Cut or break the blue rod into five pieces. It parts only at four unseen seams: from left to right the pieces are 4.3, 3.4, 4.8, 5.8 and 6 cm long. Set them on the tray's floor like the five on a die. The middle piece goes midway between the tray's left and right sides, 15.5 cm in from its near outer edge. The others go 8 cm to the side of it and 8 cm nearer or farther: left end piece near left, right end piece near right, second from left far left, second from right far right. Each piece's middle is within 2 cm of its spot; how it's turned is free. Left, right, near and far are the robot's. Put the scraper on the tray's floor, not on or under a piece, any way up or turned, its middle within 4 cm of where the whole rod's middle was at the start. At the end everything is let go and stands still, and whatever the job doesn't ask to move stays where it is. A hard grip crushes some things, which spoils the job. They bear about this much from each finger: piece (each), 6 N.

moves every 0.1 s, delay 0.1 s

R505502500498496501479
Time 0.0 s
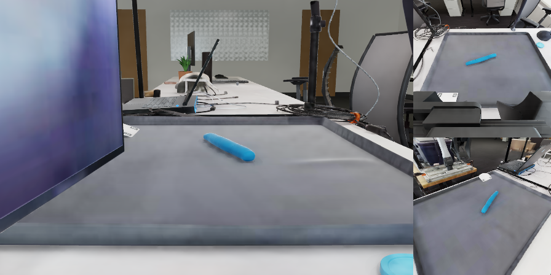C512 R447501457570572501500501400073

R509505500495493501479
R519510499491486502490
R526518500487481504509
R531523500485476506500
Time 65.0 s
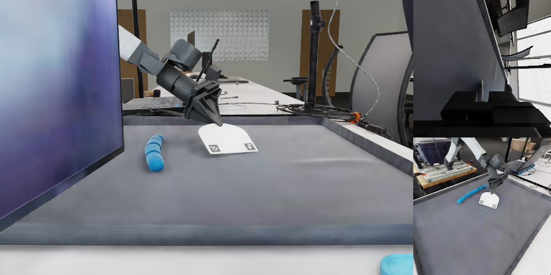C512 R512537459576550459532416457001

R513496504501499495499
R511496504501499496499
R510497504501499497499
R510499503
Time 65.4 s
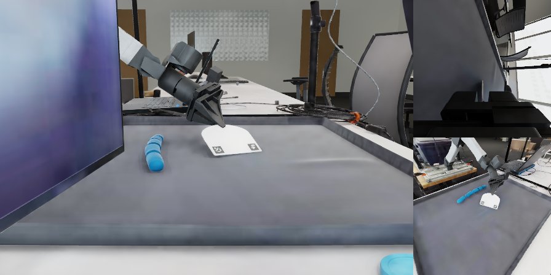C512 R514537459578548459530415457001

R509498503
R508498503
R506497503
R506497503
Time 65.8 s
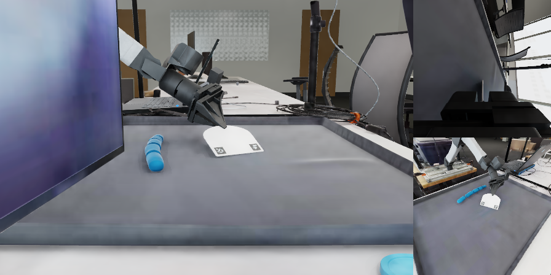C512 R515538459578547459529414457001

R506497503
R506497503
R505497503
R504497502
R502497502
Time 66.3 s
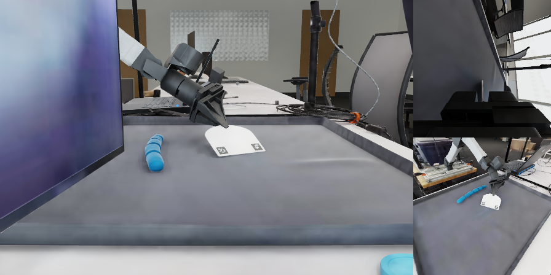C512 R516537459579546459528414457001

R502498502
R501498501
hold
hold
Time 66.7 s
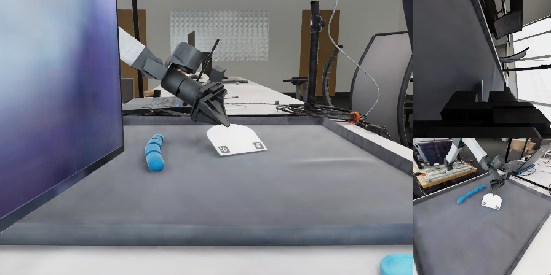C512 R517537460579546460528414457001

hold
hold
hold
hold
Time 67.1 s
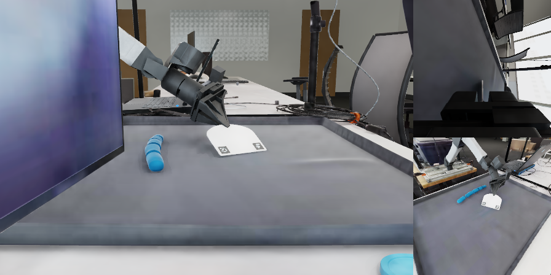C512 R516537460579547461529415457001

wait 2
R500501500
R500502500
R500502500
R500502500
R500502500500500500540
R500502500501500499540
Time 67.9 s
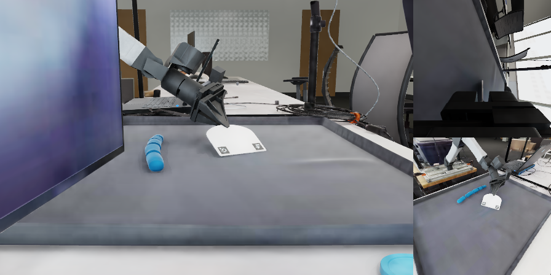C512 R516537460579547461529415457001

R500502500500500500540
R500502500500500500522
R500502500
R500502500
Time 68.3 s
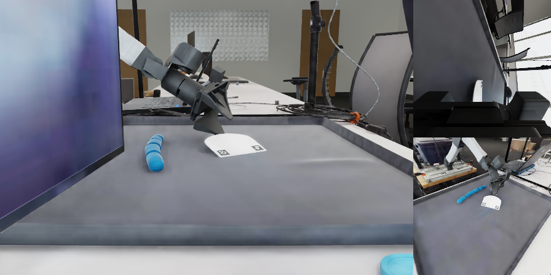C512 R516537460579547461529415457051

R500502500
R500502500
hold
R499501502
R498499505500500499500
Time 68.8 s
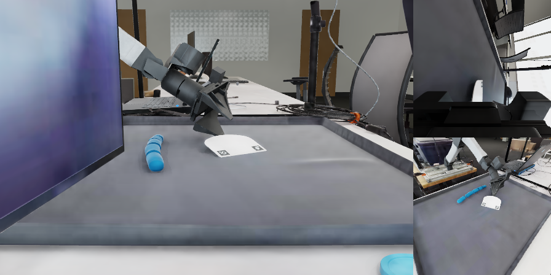C512 R516538460579547461529415457052

R495497510
R492496514500500498500
R490487517501501497500
R488477516501502496500
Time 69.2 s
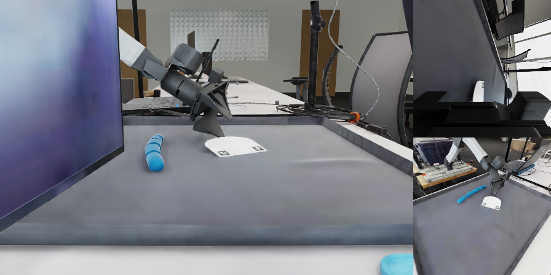C512 R516538463580547462530415457052

R488458511501502497500
R486442506500502498500
R480443502501499505500
R476447501501495509500
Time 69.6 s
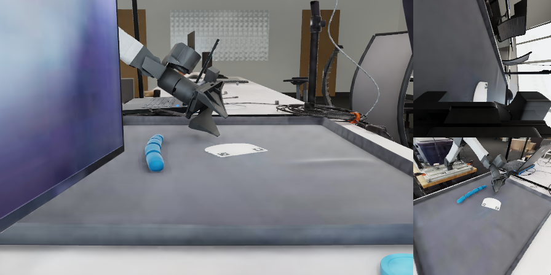C512 R514538468579549464533415458052

R473461502502491515500
R470476504502488519500
R471486504502488520500
R474490502501489518500
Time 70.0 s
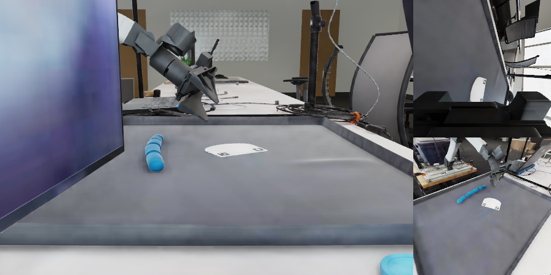C512 R507530470574560470547422460052

R478487501501490516500
R480482500501491513500
R483477500501491511500
R483476499501491510500
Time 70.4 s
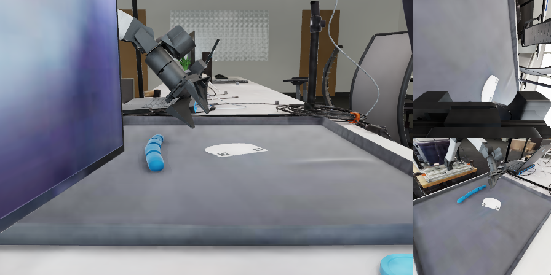C512 R501536472564574477565433464052

R483475497501491510500
R483475496501492510500
R479473496501490513500
R475473497501488516500
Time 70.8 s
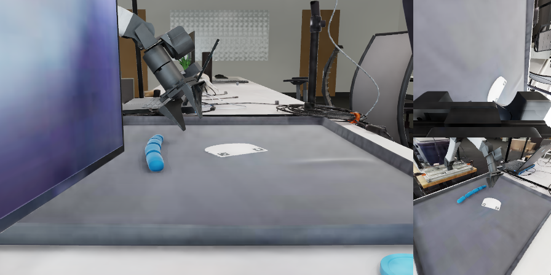C512 R496539474555582483576443469052

R471474498502486519500
R467477498502485522500
R464480498502484523500
R462485497501484525500
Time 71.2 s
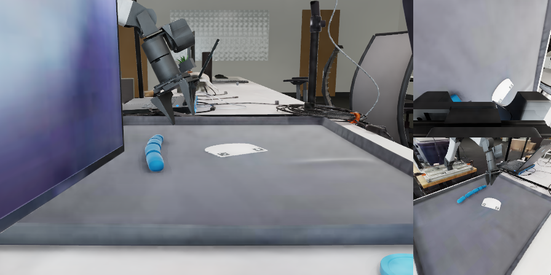C512 R491537475543590489587456477052

R460492497501484527500
R459498497501484528500
R466504495500488523500
R468510494499489521500
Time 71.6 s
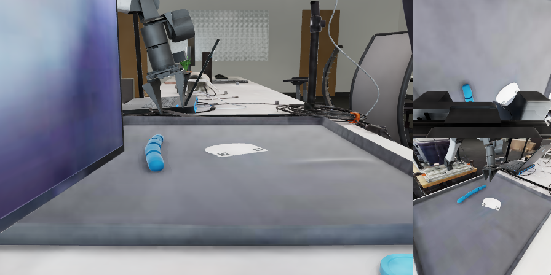C512 R483532477524597497597476491052

R472511493499491518500
R478508494500492514500
R485505494500495510500
R491504494500497506500
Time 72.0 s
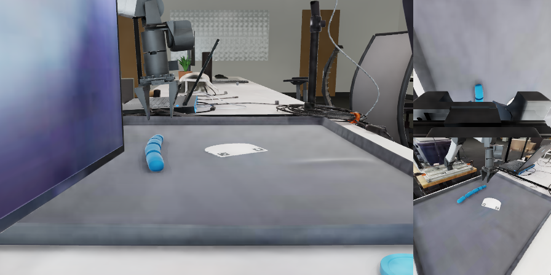C512 R476537477508600497600491499052

R495504494500498503500
R497505493
R497507493
R497508493
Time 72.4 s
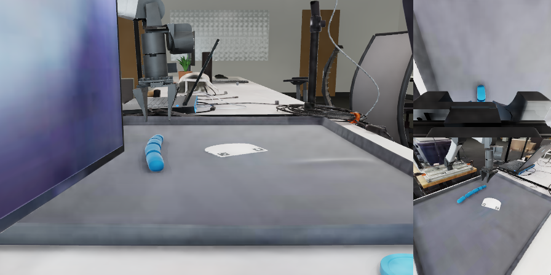C512 R475538478506600497600494501052

R499505494
R501502494
R501500494
R501500494
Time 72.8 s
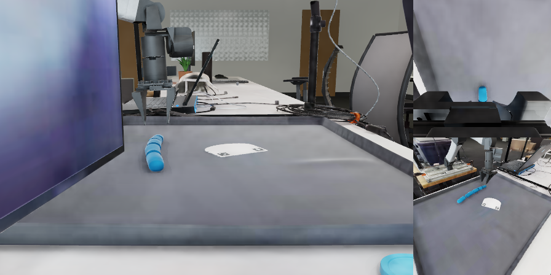C512 R474540477505600497600495501052

R501500494
R500500495
R500499496
R500498499
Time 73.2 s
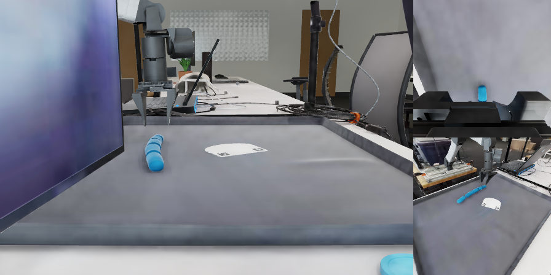C512 R474541476504600497600496501052

R501496501
R501496501
R501496501
R501496501
R501496501
R500496501
R501496501
R501496501
R501496501
R501496501
R501496501
R501496501
R501496501
R501497500
R501496500
R501497500
R501497500
R502502501
R503508501
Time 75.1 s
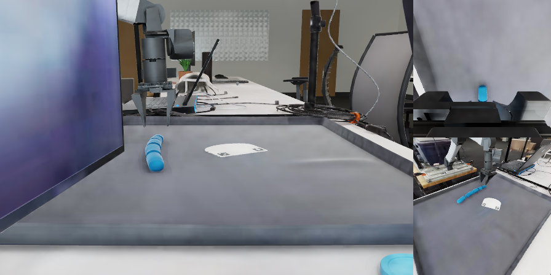C512 R474541476504600497600496502052

R504517502500499499500
R505525502
R502529502
R499529500
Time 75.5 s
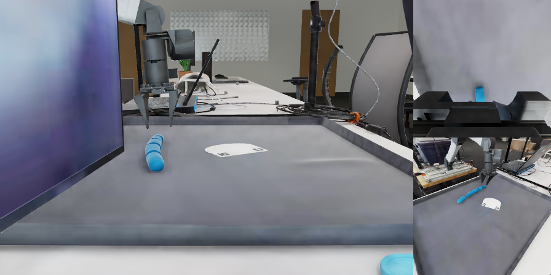C512 R476543476507600498600493501052

R497527499
R496525499499499503500
R495522499499499503500
R495519499499499503500
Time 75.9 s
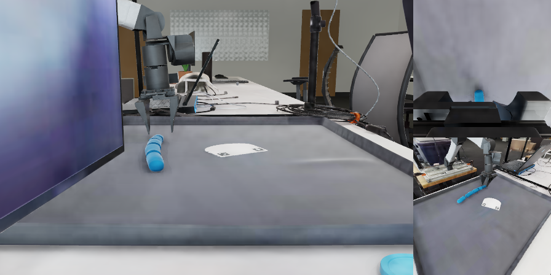C512 R477545476508600498600492501052

R495517498499499504500
R495516498499499504500
R495516498499499504500
R495515499499499504500
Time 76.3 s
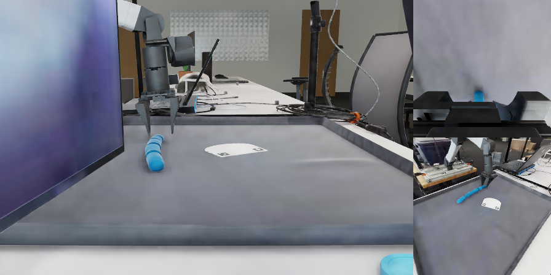C512 R477546476509600498600492502052

R495514499499500504468
R496512499499500503468
R497511499500500503481
R497511499
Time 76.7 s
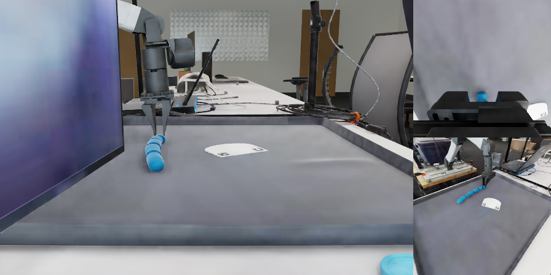C512 R476547476508600498600492502018

R497510500
R498507500
R498505500
R498503500
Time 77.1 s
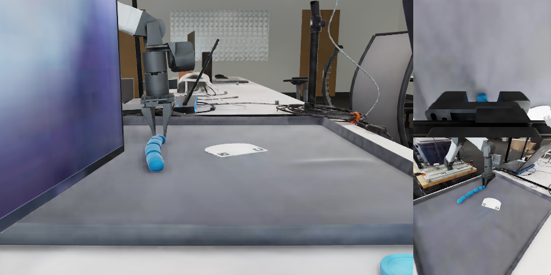C512 R476549476506600498600494503020

R498501501
R497492500
R497482500500500500500
R496464499500500499500
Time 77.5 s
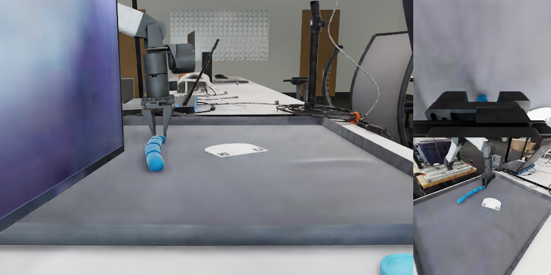C512 R476550476506600498600494503020

R495447499500500498500
R487442491500501496500
R479441484500501494500
R468453477500500494500
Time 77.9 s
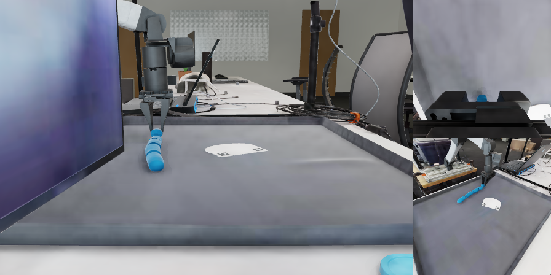C512 R474546476503600498600497503020

R465463472500500495500
R474473472500501494500
R486487477500500493500
R493494482500500492500
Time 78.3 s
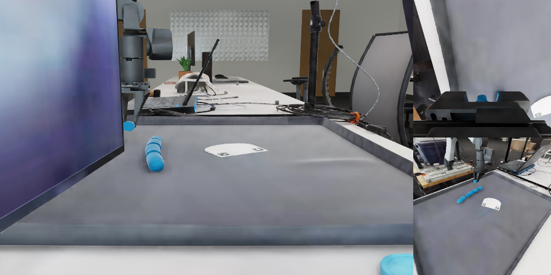C512 R459541469498600497600502502020

R497496486500499492500
R505494491500500491500
R513491495501500489500
R517489497501500488500
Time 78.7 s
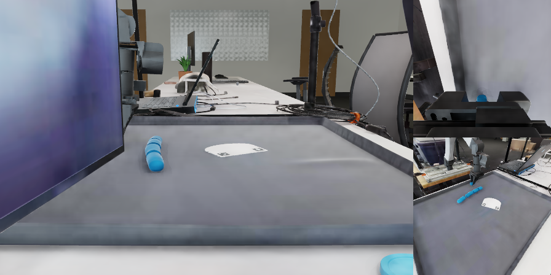C512 R452548464493600496600507503020

R515489497501500489500
R514489497501500490500
R513489497500500491500
R513487497500501491500
